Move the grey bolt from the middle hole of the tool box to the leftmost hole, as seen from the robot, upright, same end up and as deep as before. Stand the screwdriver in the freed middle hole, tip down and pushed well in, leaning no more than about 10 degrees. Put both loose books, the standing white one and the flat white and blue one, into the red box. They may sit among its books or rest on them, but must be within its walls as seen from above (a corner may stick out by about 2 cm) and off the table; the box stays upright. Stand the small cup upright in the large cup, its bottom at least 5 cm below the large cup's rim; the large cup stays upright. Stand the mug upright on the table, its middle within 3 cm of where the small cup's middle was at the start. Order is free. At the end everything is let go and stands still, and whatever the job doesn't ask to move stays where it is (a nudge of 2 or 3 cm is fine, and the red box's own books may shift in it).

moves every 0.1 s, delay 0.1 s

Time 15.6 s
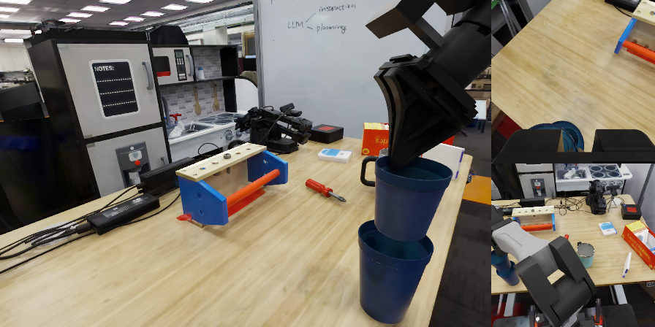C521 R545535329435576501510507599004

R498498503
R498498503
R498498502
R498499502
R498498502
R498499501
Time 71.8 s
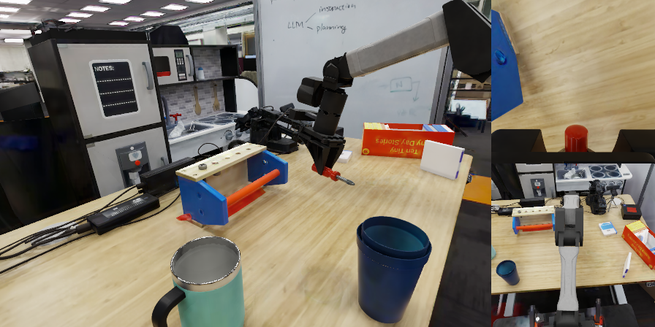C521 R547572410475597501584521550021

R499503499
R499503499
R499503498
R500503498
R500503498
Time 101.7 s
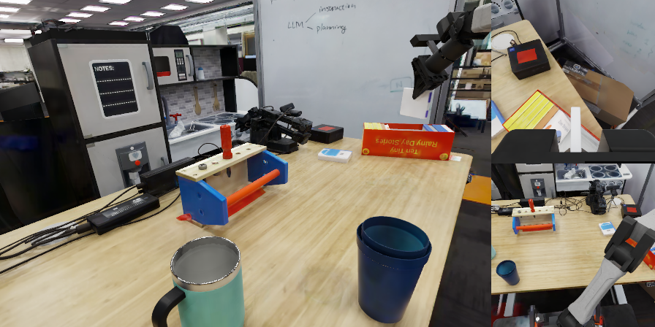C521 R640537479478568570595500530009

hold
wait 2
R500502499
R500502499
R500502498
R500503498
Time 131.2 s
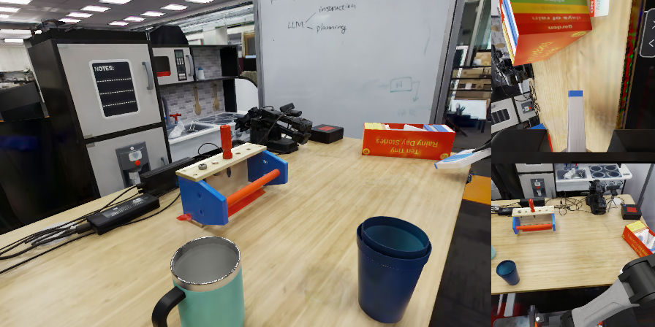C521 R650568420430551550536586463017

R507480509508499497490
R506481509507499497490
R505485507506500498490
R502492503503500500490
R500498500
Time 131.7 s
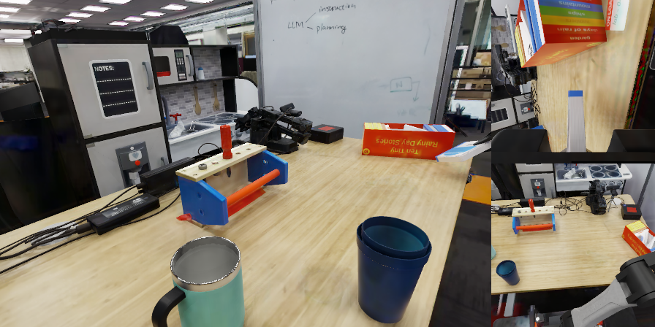C521 R652563423432550553539587469017

hold
hold
hold
hold
hold
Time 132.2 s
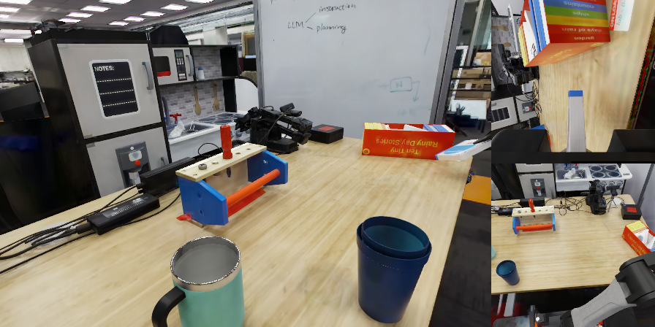C521 R652563423431549553539587470017

hold
R497488506500501496490
R494474513501501492490
R491458523502503484490
R487446532503503479490
R487448536502505476490
R489458536501507475490
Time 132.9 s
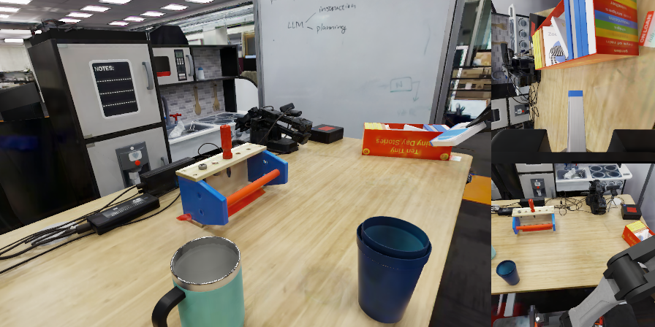C521 R649552428436555554549583474017

R492474534499509474490
R494484534498511474490
R495491534500511473490
R496494536501511473490
R497500536501511472490
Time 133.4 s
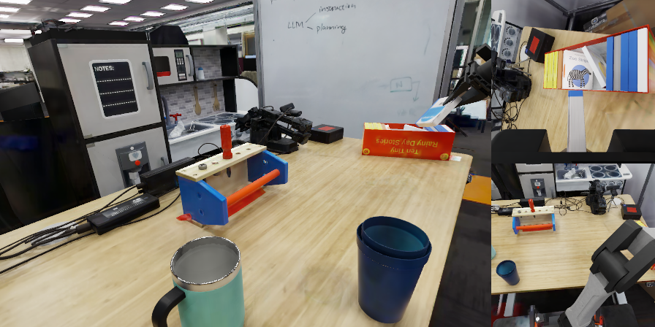C521 R640538444458570559574563477017

R498505537501511472490
R499514536499511473490
R500521534498512473490
R501521535499511472490
R502517534500511472490
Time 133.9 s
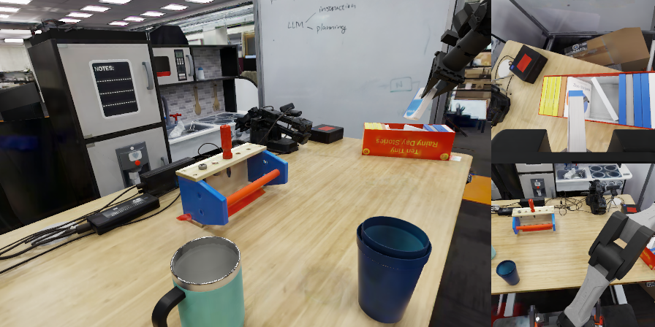C521 R633535459484575564589539476017

R506513525500509478490
R508512521500508480490
R509511518500508481490
R508511519500507482490
R504512515499506484490
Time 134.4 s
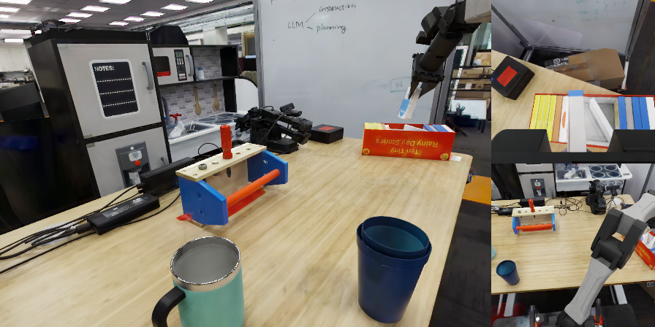C521 R631536468503575566594521472017

R504513511499505487490
R506512509499504488490
R507512509499504489490
R505511510499504489490
R503512509499504489490
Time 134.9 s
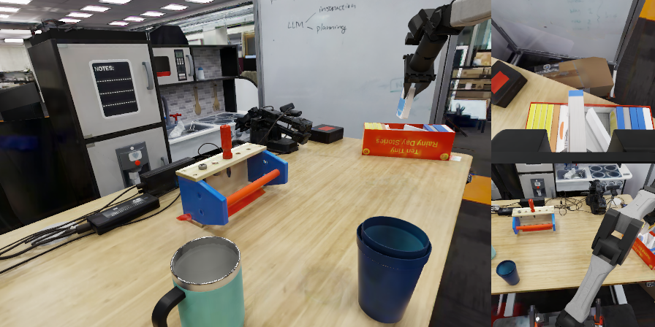C521 R630536473514573567595509470017

R502513509499504489490
R503513506499503491490
R505513504498503493490
R506512502498503494490
R506512502498503495490
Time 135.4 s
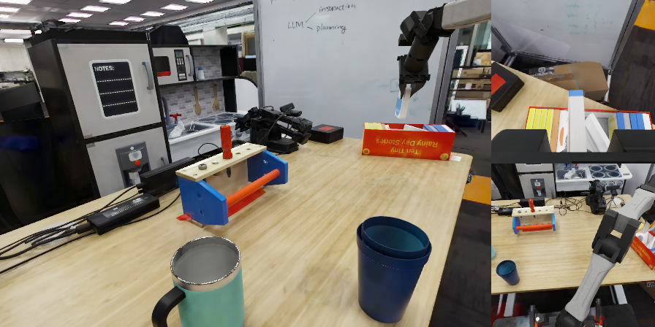C521 R628536475519571568595503470017

R506512502498503495490
R505512502498503495490
R504512500498502496490
R502508499499501497490
R501503500
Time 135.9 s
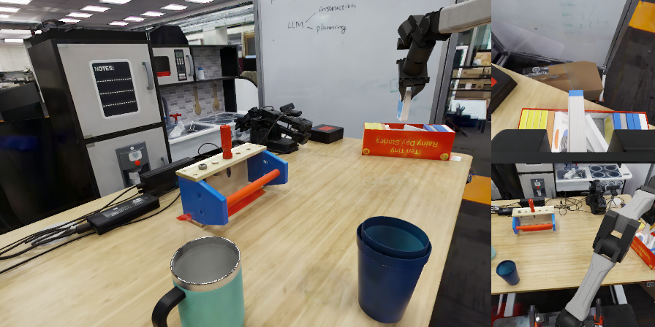C521 R630539476523571566595500468017

R500502500
R500502499
R499503499
R499503499
R499503498
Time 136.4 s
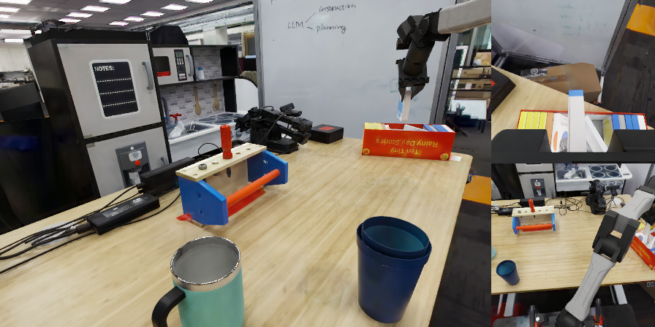C521 R630539476524571567595498468017

R500501498
hold
hold
R500498500
R500497500
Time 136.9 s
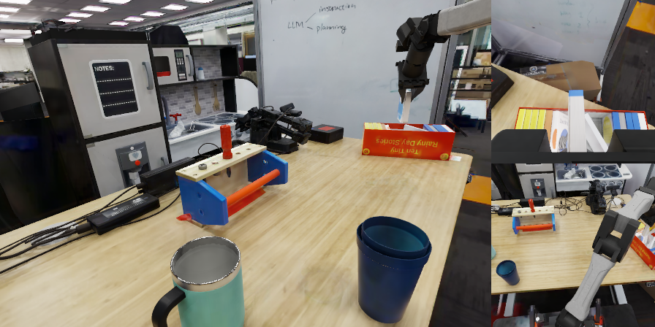C521 R630540476524571566595498468017

R499497500
R499501500500500501490
R500504500499500501490
R500510500498500500490
R499516501497500500490
R500523500496500500490
R499529500494500500490
R500533499493500500490
R500533499493500500490
R500531499497500500490
R501530500501500501490
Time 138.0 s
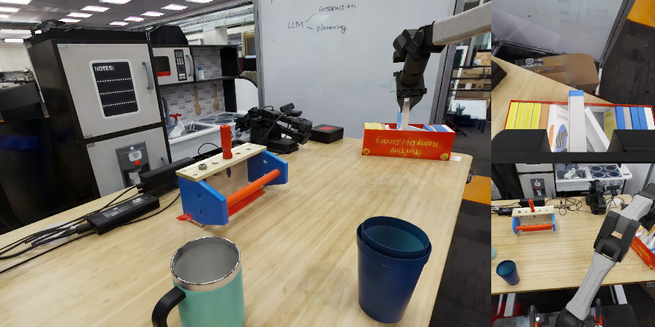C521 R630549475525575562595495468017

R501524497
R502515494500500501490
R501503501505500501490
R501501500505500501490
R502494499504500501490
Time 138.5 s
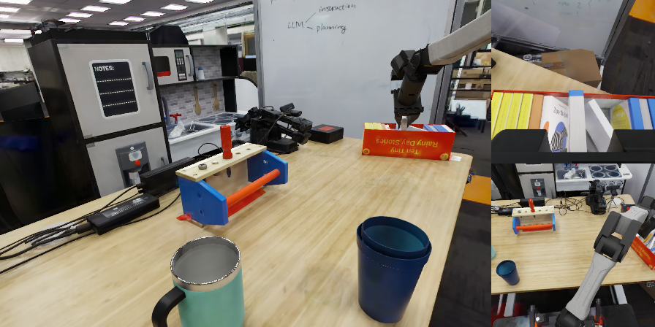C521 R630563474525575562595495468017

R501487501505500501490
R501484502505500501490
R502487502505500501490
R502490502505500501490
R502492501504500501490
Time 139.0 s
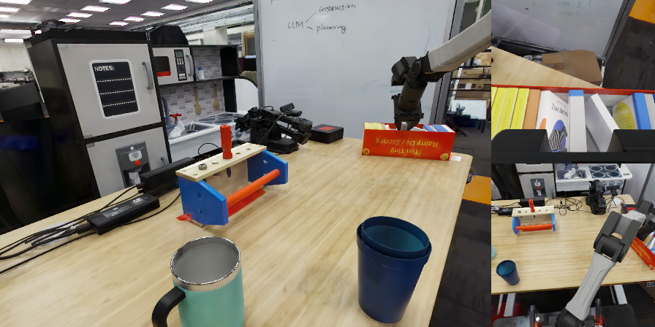C521 R630566474525573564595496468017

R502493499503500501490
R502492499
R502492498
R502492498
R502492498
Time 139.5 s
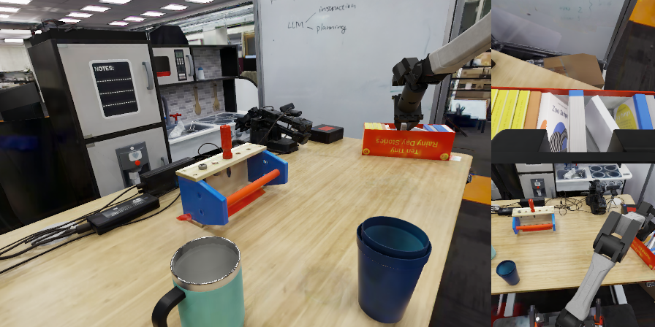C521 R630566475524571566595498468017

R502492498
R502492498
R502493498
R501493499
R500494500
R500495501
R499496502
